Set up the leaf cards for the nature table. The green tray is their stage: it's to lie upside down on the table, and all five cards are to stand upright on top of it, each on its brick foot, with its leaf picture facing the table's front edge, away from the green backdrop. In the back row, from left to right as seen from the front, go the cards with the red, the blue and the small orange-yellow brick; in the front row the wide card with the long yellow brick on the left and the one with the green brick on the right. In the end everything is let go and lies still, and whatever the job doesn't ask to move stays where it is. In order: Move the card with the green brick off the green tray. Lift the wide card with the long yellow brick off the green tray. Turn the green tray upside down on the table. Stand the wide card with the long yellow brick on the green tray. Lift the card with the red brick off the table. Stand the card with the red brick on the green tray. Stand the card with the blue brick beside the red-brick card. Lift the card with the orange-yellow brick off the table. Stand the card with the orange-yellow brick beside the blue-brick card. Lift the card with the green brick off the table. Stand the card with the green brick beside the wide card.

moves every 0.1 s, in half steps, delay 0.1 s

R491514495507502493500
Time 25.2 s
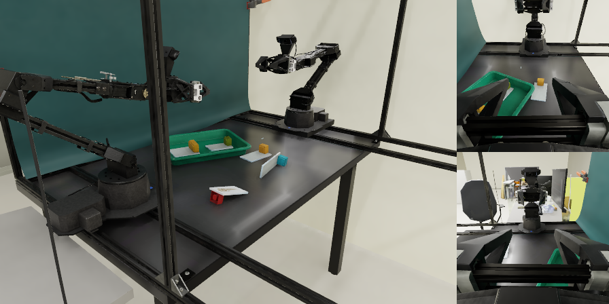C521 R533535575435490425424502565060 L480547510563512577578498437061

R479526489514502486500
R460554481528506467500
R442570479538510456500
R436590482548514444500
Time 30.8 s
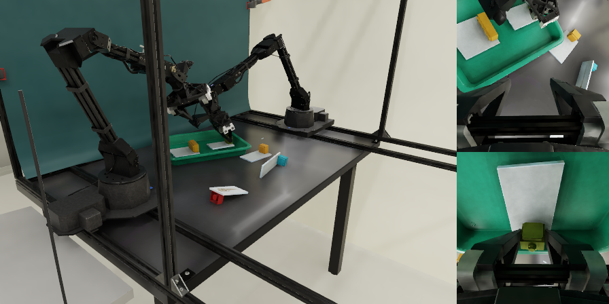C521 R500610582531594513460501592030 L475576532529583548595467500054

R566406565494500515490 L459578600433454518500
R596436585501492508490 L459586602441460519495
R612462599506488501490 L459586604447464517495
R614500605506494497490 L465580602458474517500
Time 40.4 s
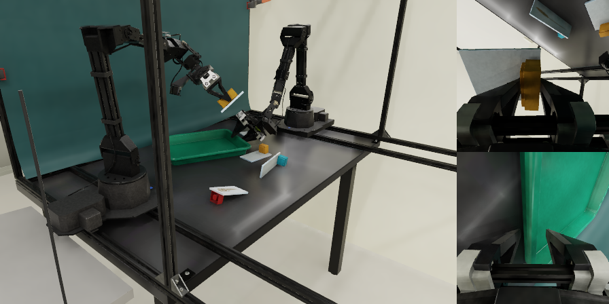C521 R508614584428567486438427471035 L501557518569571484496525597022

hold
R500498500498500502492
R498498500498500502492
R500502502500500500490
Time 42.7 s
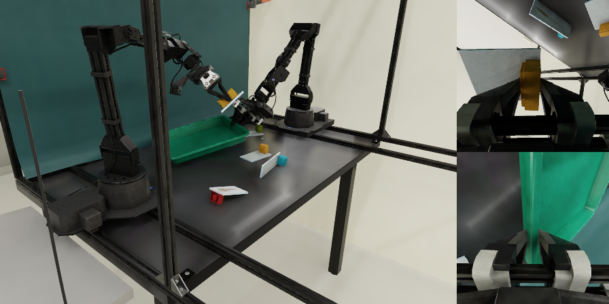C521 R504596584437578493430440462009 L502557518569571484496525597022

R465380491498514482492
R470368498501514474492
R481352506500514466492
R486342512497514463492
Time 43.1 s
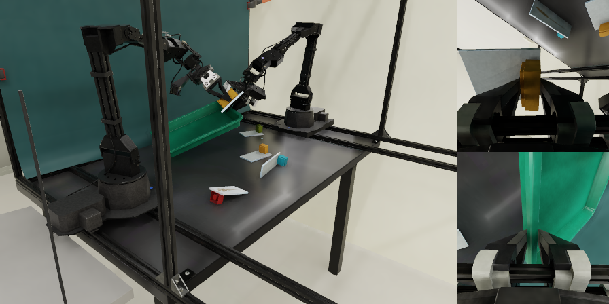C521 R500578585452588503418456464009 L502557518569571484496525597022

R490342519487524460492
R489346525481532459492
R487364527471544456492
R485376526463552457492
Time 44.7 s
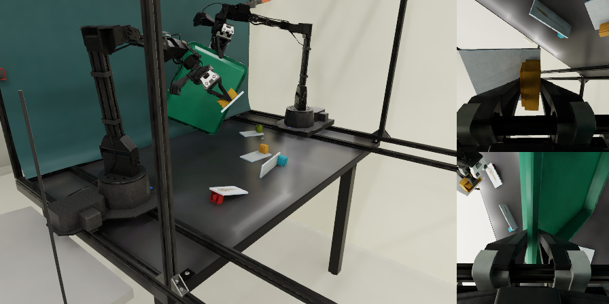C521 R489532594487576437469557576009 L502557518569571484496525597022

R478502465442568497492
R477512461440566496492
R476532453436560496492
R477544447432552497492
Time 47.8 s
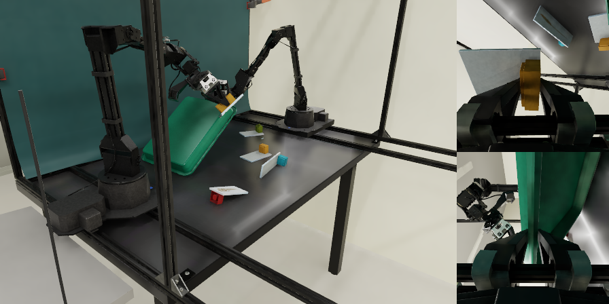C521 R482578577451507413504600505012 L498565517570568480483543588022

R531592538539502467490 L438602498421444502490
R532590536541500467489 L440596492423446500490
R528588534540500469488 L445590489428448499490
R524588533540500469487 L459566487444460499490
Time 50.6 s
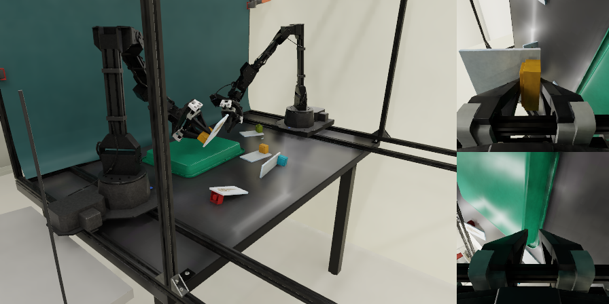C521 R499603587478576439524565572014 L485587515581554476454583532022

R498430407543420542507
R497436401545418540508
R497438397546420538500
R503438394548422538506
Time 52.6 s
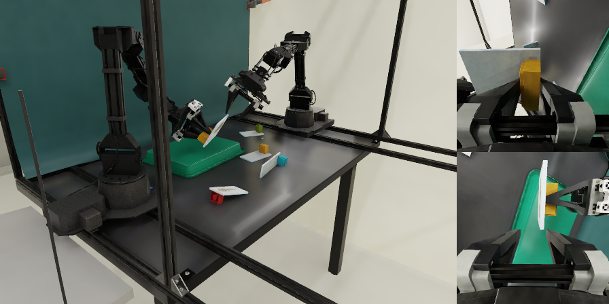C521 R504569518444583498419446523036 L485587515581554475454583532022

R496486499
R498490500
R500492500
R498494502
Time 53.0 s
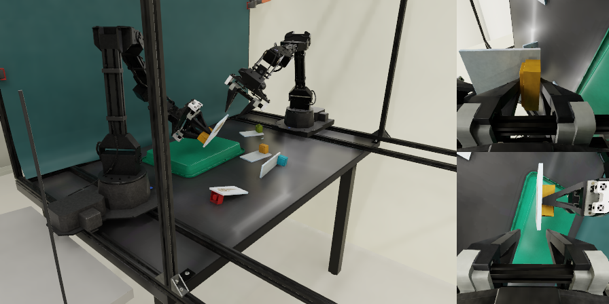C521 R503568517444583498419446524036 L485587515581554475454583532022

R500496502
R500496502
R500496500
R500494500
R500496500
R500496500
hold
R500496500
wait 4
R493502495498498502500
R485502492
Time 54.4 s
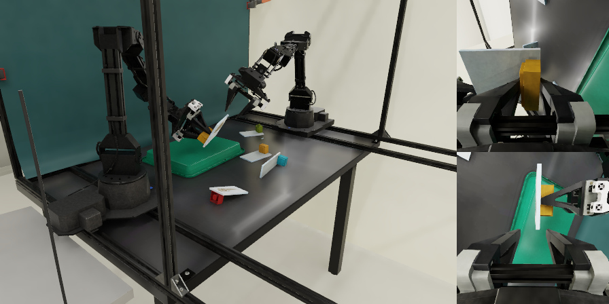C521 R503568517444583497419446524036 L485587515581554475454583532022

R473512489
R465528488
R465546489
R469556492
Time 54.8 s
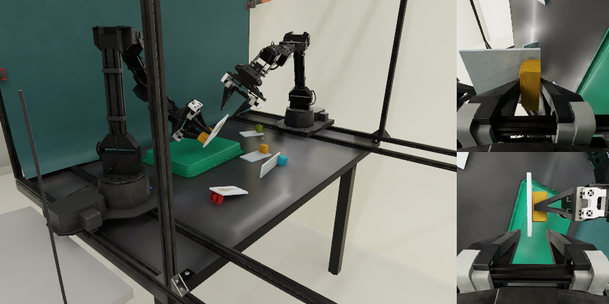C521 R498568516442582495420445526036 L485587515581554475454583532022

R481546494502498498494
R489536495502498498494
R496532498504498499492
R500534502506500497495
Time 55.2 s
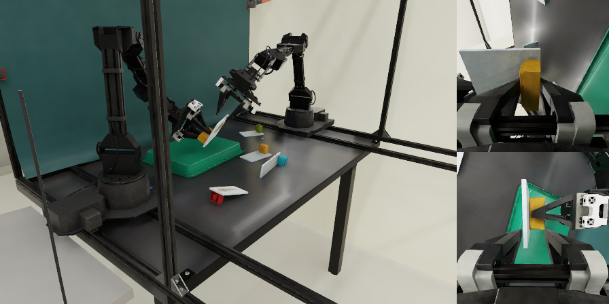C521 R496570515442581493421445526029 L485587515581554475454583532022

R500534502506500497493
R500534502506500497495
R500534502506500497492
R498534502506500497494
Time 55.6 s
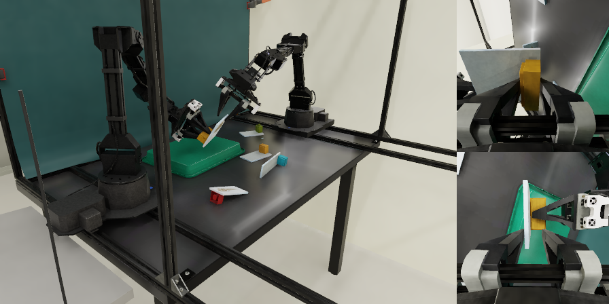C521 R496571514442581493420446526021 L484587516581554476454583531022

R498526502506500499491
R500516502504500499494
R500508502502500500485
R500504500500500500487
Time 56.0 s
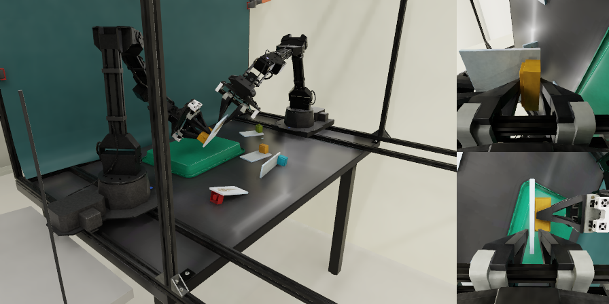C521 R496574515443582495420446525005 L484587516581554476454583531022

hold
hold
L500498498500502500514
L500500498500502500510
L500498498500502500521
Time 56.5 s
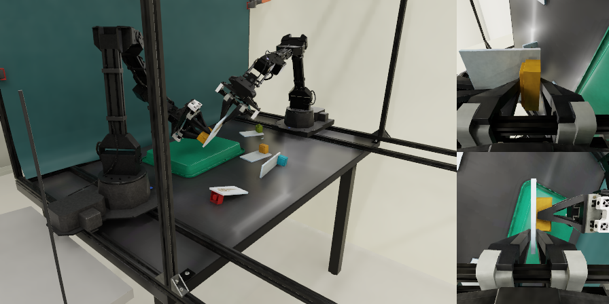C521 R495574515443582495420446525005 L484587515581554475454583531031

L500498500500500500513
L492494503500500500508
L483490506
L465476508504502501500
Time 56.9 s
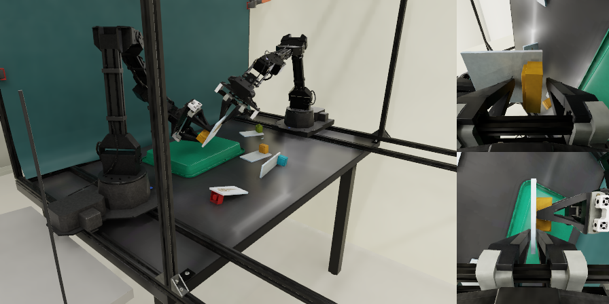C521 R495574515443582495420445525005 L484587514580553474455584531044

L448464514510500501500
R508506517503502494497 L450464496532506504500
R514510532504506488497 L461470475550514506500
R530516568505514476497 L488502450567524515500
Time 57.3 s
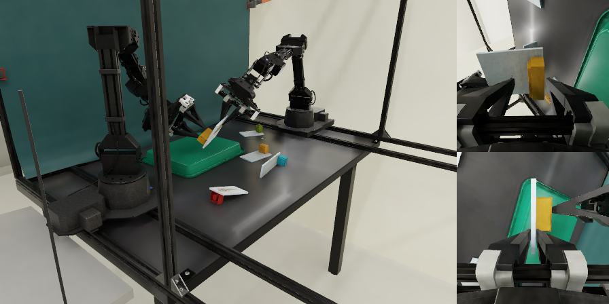C521 R497577517446584498418448525005 L477582513578558479456577546044

R540510596506520470497 L508528440576530522500
R549506621501528464497 L540550437582536523500
R556510630497534461497 L562560439582542519500
R531504605482536469497 L584556444575548510500
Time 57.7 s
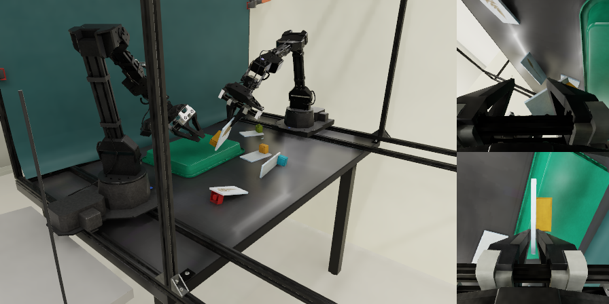C521 R504582536465593508414464536005 L482588502568573495464539585044

R504502577468538480497 L593548447570554501500
R457492525453524492497 L600544456563558500500
R421486486441510501497 L602546463554558503500
R392486464445504501497 L580540476540542505500
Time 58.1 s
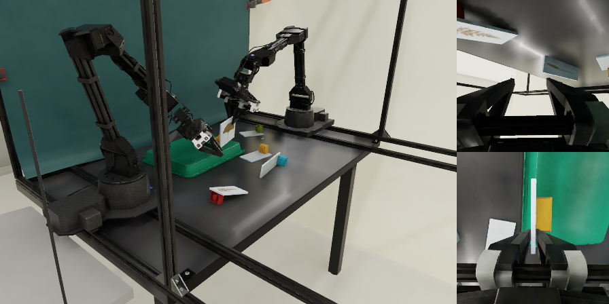C521 R499583543473596490419483556004 L499597493567574500500500600044

R376490458454504498497 L560530487528530506500
R388512464469508492497 L534514502516514504500
R407530472479512487497 L515504508510506501500
R446530479487508490497 L507500511506502501500
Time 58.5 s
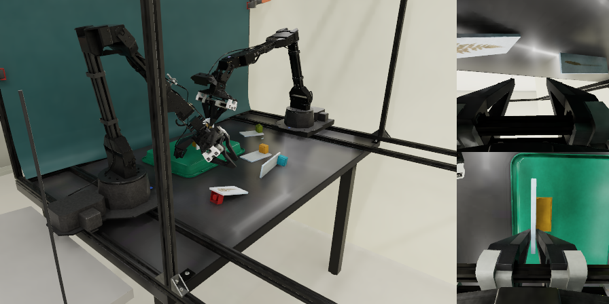C521 R479585539475593472422498563005 L506600490565576499513491599044

R474526485493504495497 L505500511
R491512489 L503498508
R495500489 L503498508
R497494490 L503498506
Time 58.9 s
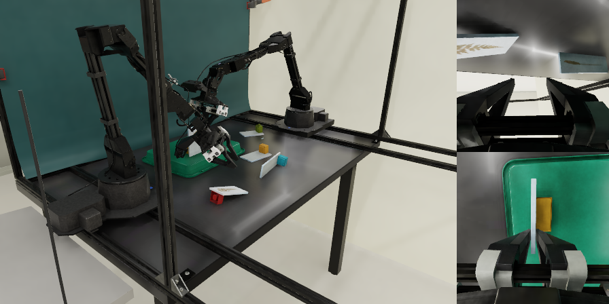C521 R477589538477593471424501565005 L507600491565576500513490599044

R497492490 L501498504
R499494492 L502500502
R497492492
R499494494
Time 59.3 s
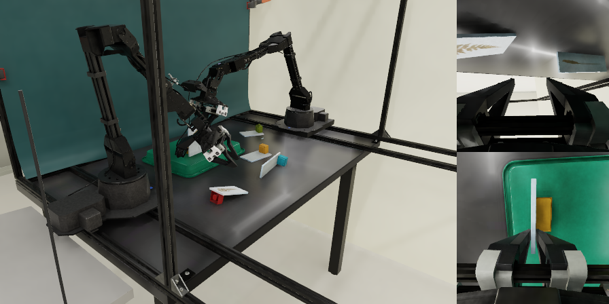C521 R476589538477593470424502564005 L507600491565576500513489599044

R501498496
R498498498
hold
hold
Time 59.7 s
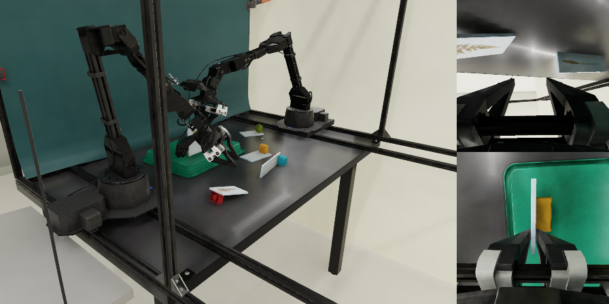C521 R476589537477592469423502564005 L507600491565576500513489599044

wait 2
R502504500 L499500492510506499500
R502508500 L500498484520512503500
R502518500 L498496466542526505500
R504526502 L496492451560538506500
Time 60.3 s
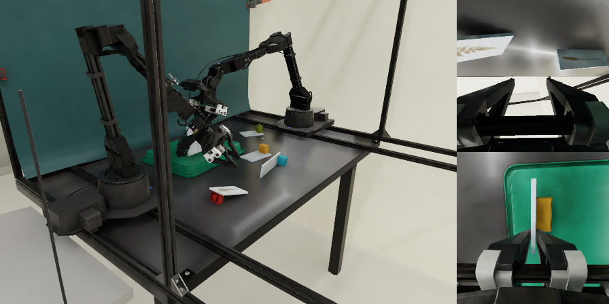C521 R476589537476592469423502564005 L508600489564576505521476595044

R506526503 L489490442574544507500
R506522503 L485490444578546508500
R508516503 L479492445582546508505
R508512503 L476494451581546510505
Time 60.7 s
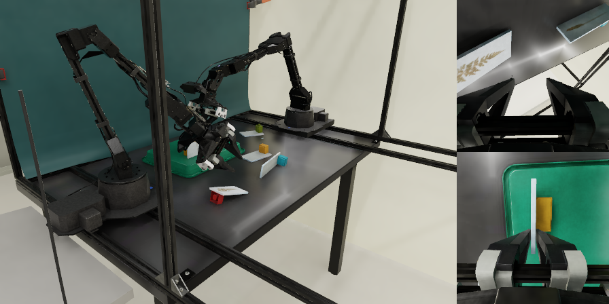C521 R476591537476592469423502564005 L507597479565573521548439563046

R508510503 L479498457585544515500
R508510503 L482502463586542519500
R508510503502500496514 L480498467585530529500
R507510505502500496510 L476498471584518535500
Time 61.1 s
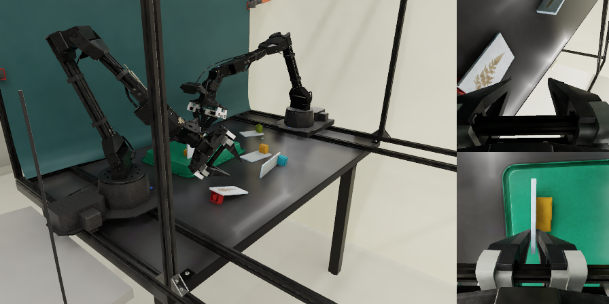C521 R476591537476592469423502564007 L505596472566564539566425510049

R506508503502500496523 L458502462583510545500
R502504500500500498517 L448502453582508551500
R504490502500500500510 L438520450580518553505
R505478507 L436538451576528552505
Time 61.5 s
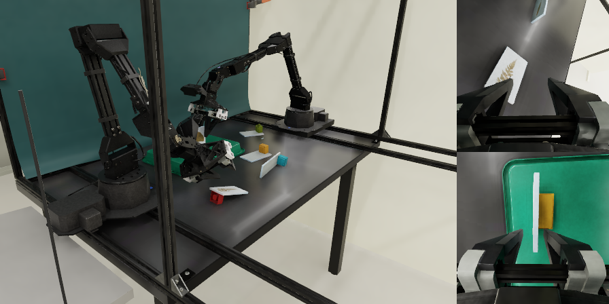C521 R477593537478593470423502564030 L498598463554555563583453470051

R510448513496504501500 L440558468569540547500
R512416516490508503500 L444568483563548544500
R513392512471526502507 L453558502548540534500
R515390508457542503507 L462542511535530525500
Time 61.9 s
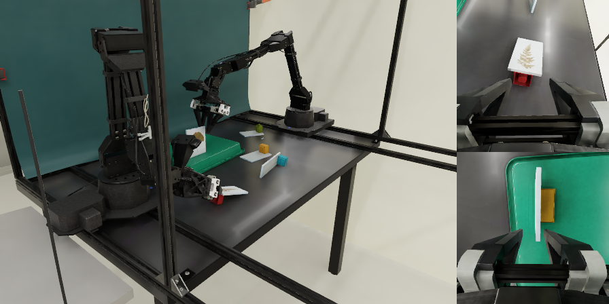C521 R480585539477591467427507568032 L489609456558546567578491438053

R515410506443556503511 L476522515520516515500
R517426506437562502507 L486506516511506507500
R513448508447550503506 L490498517506500503500
R509462507461536503500 L490496517
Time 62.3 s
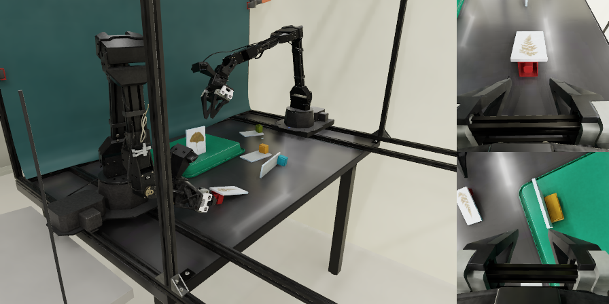C521 R483574540462578450454532583043 L487612456560545566574500433053

R503474504479518503500 L490496517
R504480501492506503500 L490496517
R502484498 L492498513
R500482498 L497498510
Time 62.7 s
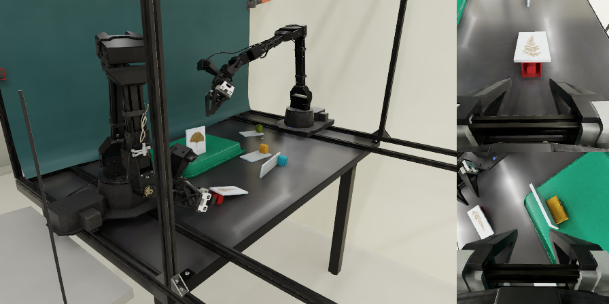C521 R483573540458574447461538584044 L486612458560545567574501433053

R500482498 L499498506
R500482498 L499498504
R500486498
R500490498
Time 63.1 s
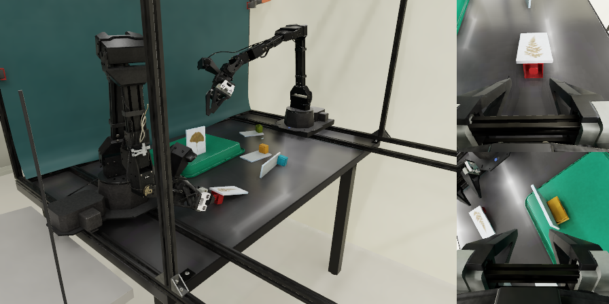C521 R484572540458573447461538584044 L486611458560544567574502432053

R498494498
hold
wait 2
R505498480488506502500 L507504505
R509498463477512503500 L513508510500500498500
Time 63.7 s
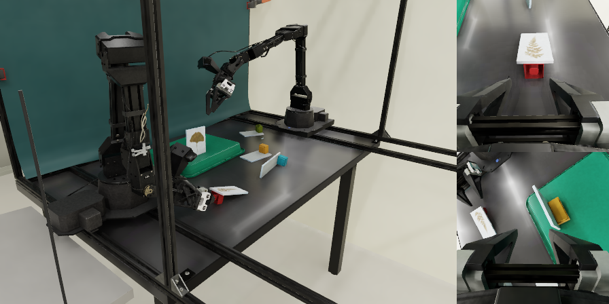C521 R483571539456571445461540583044 L487611458560544567574502432053

R523510432455524502500 L524518521
R533520415439532502500 L533526526500500498500
R547536413427538501500 L535526529
R558558423424538496500 L533522524
